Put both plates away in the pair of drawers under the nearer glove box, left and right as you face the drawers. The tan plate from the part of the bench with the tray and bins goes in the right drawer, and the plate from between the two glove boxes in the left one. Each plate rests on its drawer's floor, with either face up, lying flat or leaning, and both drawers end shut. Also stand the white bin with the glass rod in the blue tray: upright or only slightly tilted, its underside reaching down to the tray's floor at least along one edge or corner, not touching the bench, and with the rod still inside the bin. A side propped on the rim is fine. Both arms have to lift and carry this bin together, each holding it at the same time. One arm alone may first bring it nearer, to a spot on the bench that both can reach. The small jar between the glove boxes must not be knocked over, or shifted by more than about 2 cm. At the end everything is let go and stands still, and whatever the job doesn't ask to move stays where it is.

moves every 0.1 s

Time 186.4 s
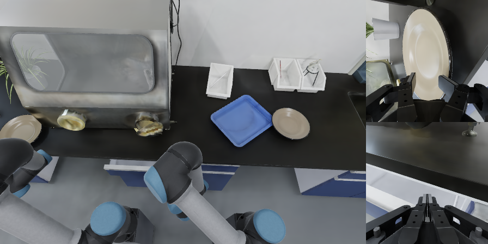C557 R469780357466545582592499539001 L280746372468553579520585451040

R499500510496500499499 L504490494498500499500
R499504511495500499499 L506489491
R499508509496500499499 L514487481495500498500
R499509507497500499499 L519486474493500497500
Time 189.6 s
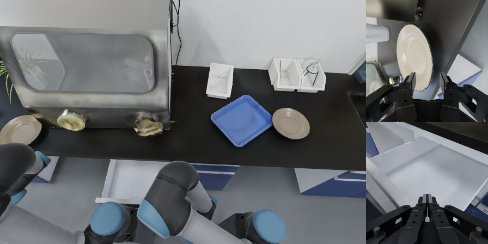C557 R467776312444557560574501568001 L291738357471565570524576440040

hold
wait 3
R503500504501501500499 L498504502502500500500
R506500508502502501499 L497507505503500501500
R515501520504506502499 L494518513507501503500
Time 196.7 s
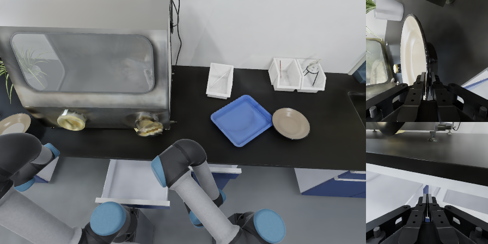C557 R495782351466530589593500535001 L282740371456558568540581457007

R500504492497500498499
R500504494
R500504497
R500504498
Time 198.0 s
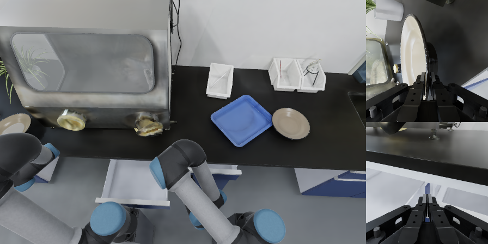C557 R495780349466534588593500536001 L282740371456558568540581457007

R500493507495500498499
R500497516493500497499
R499498523492500496499
R499503525491500496499
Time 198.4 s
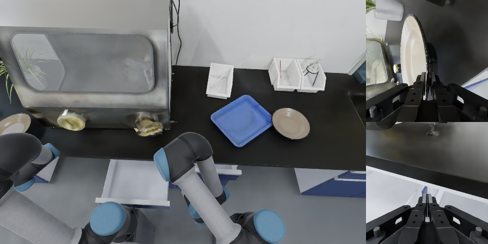C557 R495779355468543584593500536001 L282740371456558568540581457007

R499506523492500497499
R500510516493500497499
R500510511495500498499
R500506503
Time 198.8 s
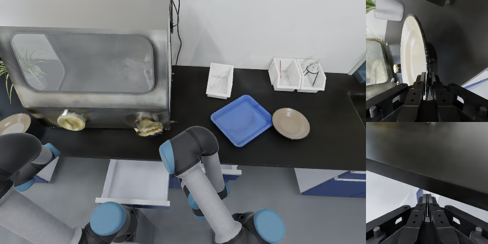C557 R495783360469551580593500536001 L282740371456558568540581457007

R499502499
R499499492499500500499
R499500487497500499499
R500500479496500498499
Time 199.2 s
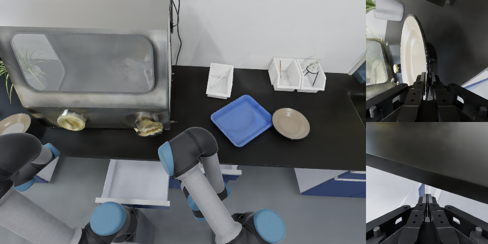C557 R495783357470553579593500536001 L282740371456558568540581457007

R500500475496500498499
R500500467495500498499
R499500463494500498499
R499500456493500497499
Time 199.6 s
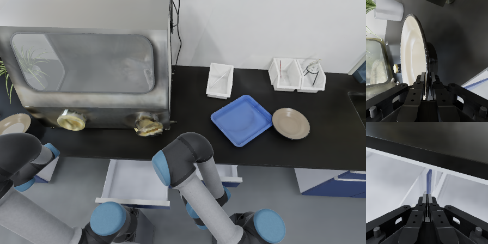C557 R495783345471559575594500535001 L282740371456558568540581457007

R499500454492500496499
R499500451491500496499 L502498498499498498493
R499500451491500496499 L505496495499496497493
R499500454492499497499 L511492488497491494493
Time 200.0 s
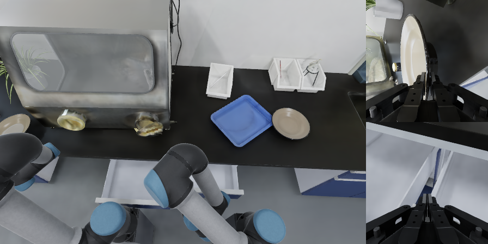C557 R494783328475568568594500535001 L283739370455560566544579458007

R499500457493499497499 L516489483495487492493
R499500464494500498499 L524483476492481487493
R499500468494500498499 L528480471491477484493
R500499476495500498499 L535479468490476483493
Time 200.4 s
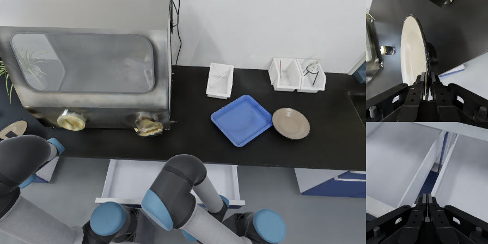C557 R493783315476574563594500535001 L292733361452573548565566464007

R500499480496500499499 L539480468489478484493
R499499487 L549482469489482485493
R499500491499500500499 L554484470489484486493
R499495497 L563487472489488487493
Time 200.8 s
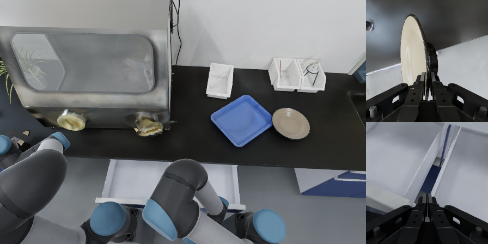C557 R493783310477576561594500535001 L309726349458587526583548473007

R499489500 L567489473489490488493
R502480505500501500539 L571492475489494488493
R505475509500502500539 L571494477489495488493
R513473519500508501539 L572497480489498488493
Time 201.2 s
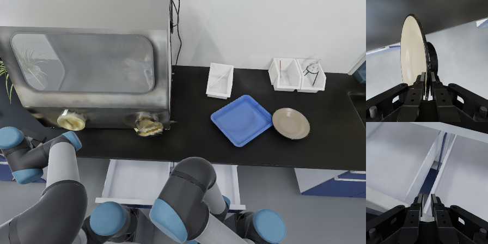C557 R494776312479576561594500533020 L335723339471595509592531474007

R519475526500512502526 L573499482489499489493
R529473537501518503513 L574503485489502489493
R535470543502521504500 L575504487490504489493
R540467548502524505500 L576507489490505489493
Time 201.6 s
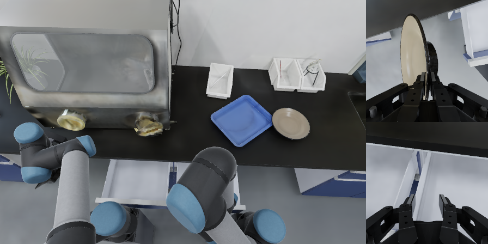C557 R505766325490575566599504511040 L362723332484599497594514469007

R541467548502524505500 L576507489490506489493
R543468547502524505500 L575511491489507490493
R544470545502524506500 L574513492490509491493
R547472542503524507500 L572517495490511493493
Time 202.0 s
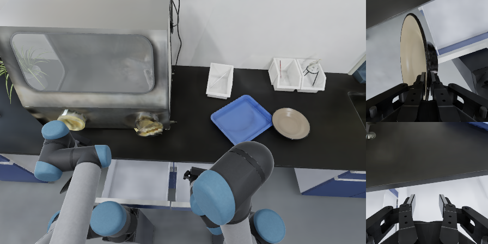C557 R522754341506573568598510481040 L389727328495599485591499459007

R549474541503524508500 L571518496491512494493
R553477538504524509500 L564520498492512496493
R554478537504524510500 L558520498493510498493
R557481534504524510500 L552522499494510500493
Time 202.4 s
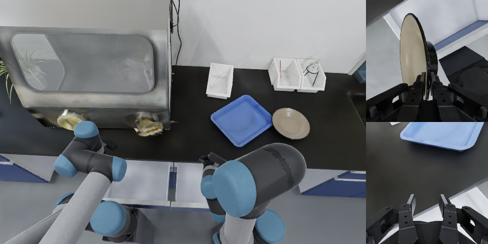C557 R542746354519571568585522453040 L412734327497597477584490447007

R557481534505524510500 L551523499494510502493
R558484532505524511500 L547528501496509505493
R557485531506523512500 L544531502498508507493
R557487529507524512500 L539537504501507510493
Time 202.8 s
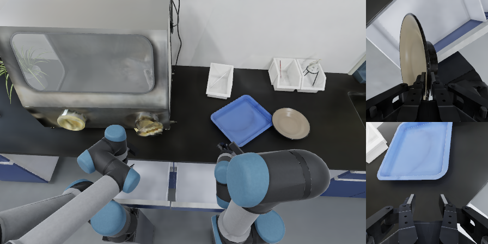C557 R563740365530569566564537432040 L430744327488596474579493438007

R556488528508524512500 L535540504502507512493
R556490527509525513500 L529544506506505514493
R555492526510524513500 L525544508508505514493
R555495524511525513500 L519544510512504515493
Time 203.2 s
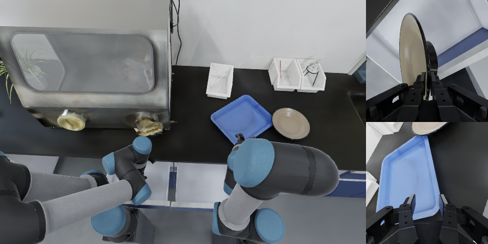C557 R584737373539567563533553422040 L441759330472595484574511434007

R554496523511525513500 L515543511513504516493
R554499521512526514500 L511542512516504516493
R553501520513526514500 L509540513518504516493
R553503519513526515500 L505539513520504515493
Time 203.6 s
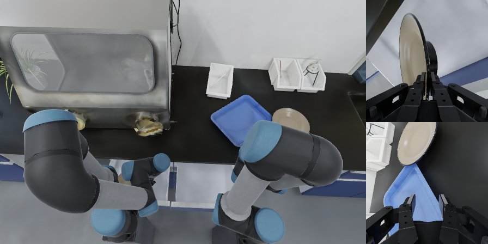C557 R604737380548565559498568427040 L447775334455589506566538436007

R553503519513526514500 L502537513520503514493
R552503518513525514500 L499536514521503513493
R550503517513524513500 L498534514522504512493
R543502514511521512500 L496531513521504511493
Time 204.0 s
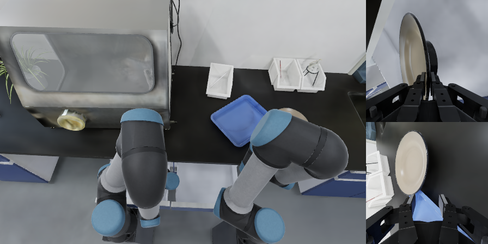C557 R622738385555564553465576445040 L448788339444577531557563448007

R536502512509518510500 L496528512520504510493
R524502508506512506500 L496521511514502507493
R517502506504508504500 L498516509510502505493
R508501503502503502500 L499510508505501502493
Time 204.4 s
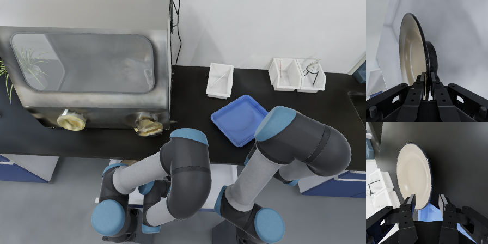C557 R631739387558564550452577457040 L447795343440566545551575458007

R505500502 L499508507505501502493
L498504505
L498502503
hold
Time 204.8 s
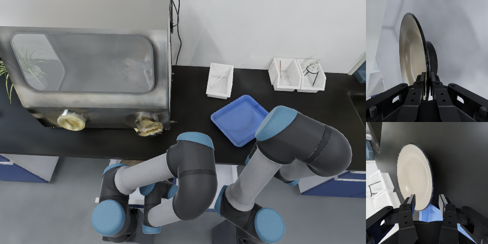C557 R631739388558564550451577458040 L447797344440564547551577460007

hold
hold
hold
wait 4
R502504502501500498500 L501501499499500499533
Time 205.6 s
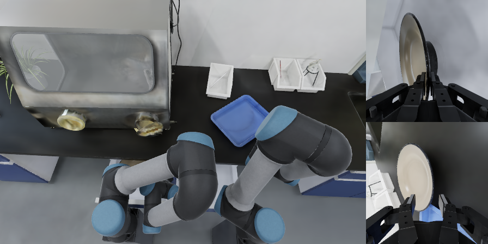C557 R632739388558564550451577458040 L447797344440564548550577460007

R504508503502500497500 L502501498499500498533
R510519508505500494500 L503502497498500498533
R515526512507500492500 L503502497498500498521
R518530515507500492500 L505500496497500496510
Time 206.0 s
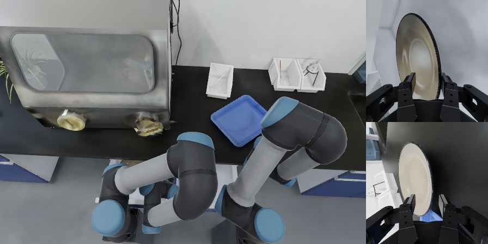C557 R636746391563556554458583463040 L448797344441566546552575459040

R519527515506500494500 L507498494496499494500
R519523515504500496500 L508495493495499493500
R519521516502500497500 L509494492495500493500
R514515513 L509483493497500495500
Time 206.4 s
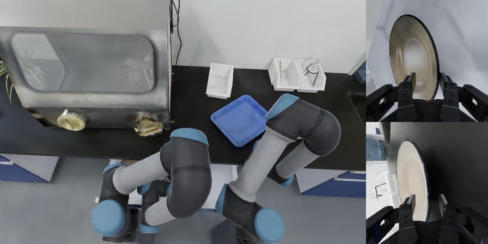C557 R643754396566550556462587467040 L451796341446573542557568455040

R511510510 L508473493
R505504504500500500460 L509462490500500501500
R502502502500500500460 L510458485501501502500
R499500500500500501461 L512462474503503503460
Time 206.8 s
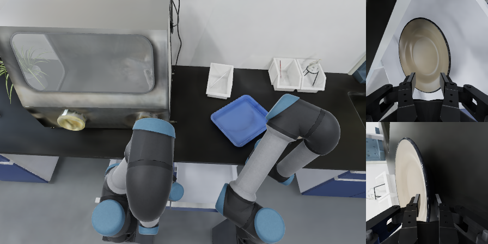C557 R645756398566550556462587467017 L454782337446572543556569455039

R500500500500500501476 L513469466504505503460
R500499500500500500491 L514475451505508505462
R499500499500500500493 L515476442506509507476
R499500499500500500493 L514480439506509507491
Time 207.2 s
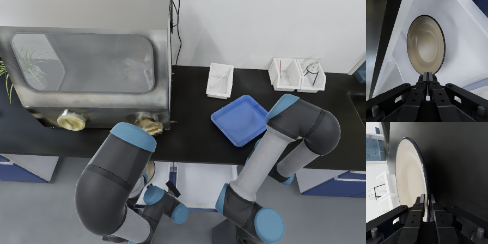C557 R645756398566550557462587467008 L458773319445564554546576455001

R499500499500500500493 L513484443506507506500
R500494499 L509497449505505506500
R500488498501500499493 L506507452505503506500
R499477495502501499493 L502521459505502506499
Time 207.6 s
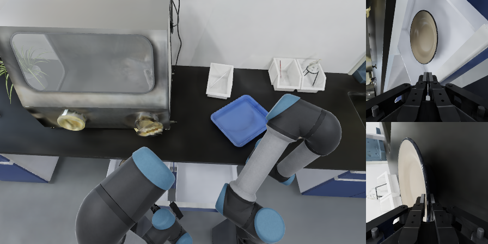C557 R645753398566549557463587468007 L461772301444556562537583458001

R498470492 L502527464505501505499
R496461488499503501493 L501536479504500503499
R495458485497504503493 L500539490
R495465487497504503493 L499539502
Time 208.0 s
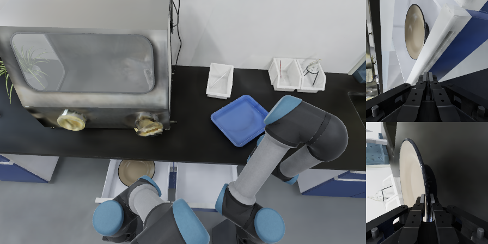C557 R643741393567552553459585467007 L461785294443551564534586462001

R497475491499503502493 L500537506
R499488497 L500525509
R500492499 L500515509
R500496500 L500505510
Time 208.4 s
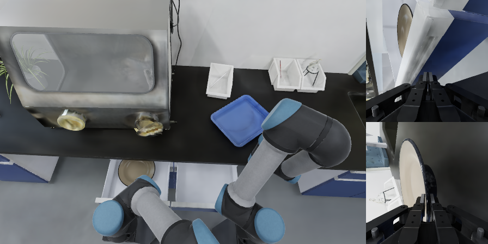C557 R643738392567554551457584467007 L461793298443551564534586462001

R500496500 L500503512499500499499
R500497500 L500500514498500498499
R500496500 L499500516497500498499
R500497500 L499499522497500497499
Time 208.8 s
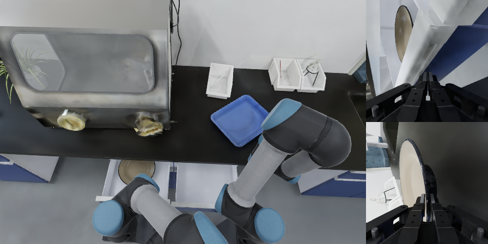C557 R643737392567554551457584467007 L461794303444554563536584460001

L499499528496500497499
L499499537496500496499
L499499542495500496499
L499499550497500496499
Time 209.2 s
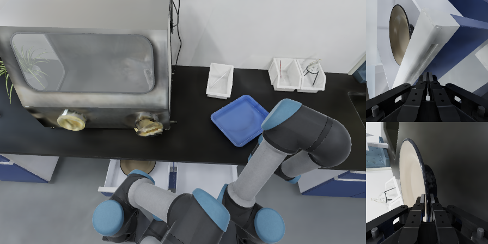C557 R643737392567553552458585468007 L462794316447560560540580455001

L499498553498500498499
L498499556501500501499
L499499556502500503499
L499500554505500505499
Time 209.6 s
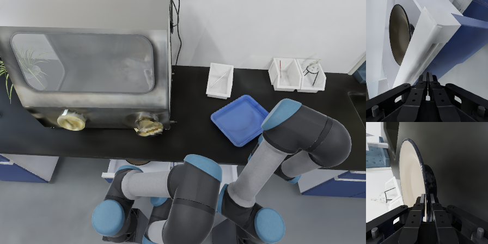C557 R643737392567553552458585468007 L462793336446559560539581456001

L499500552506500506499
L499501545507500506499
L499500540506500506499
L500500530505500505499
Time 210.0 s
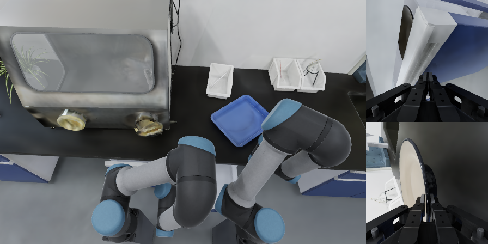C557 R643737392567553552458585468007 L463793353442549565533587463001

L500500525504500504499
L500500516502500502499
L500500511
L500500504
